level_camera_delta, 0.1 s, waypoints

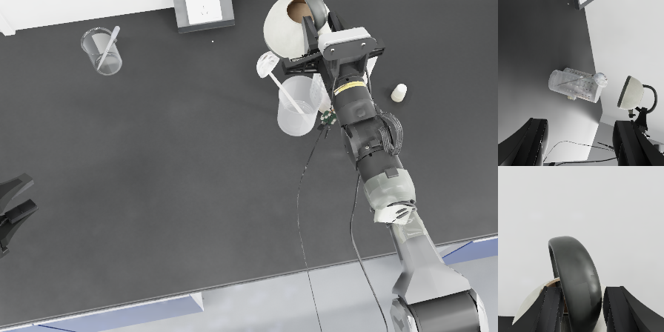R 116 618 510, -25 1 97, 97 0 25, 25. L -348 699 242, 58 34 74, 11 -93 34, 42. Camera 990, 0 92 39, 100 0 0

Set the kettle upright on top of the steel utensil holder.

R549520517499501500475 L500500500500501499499
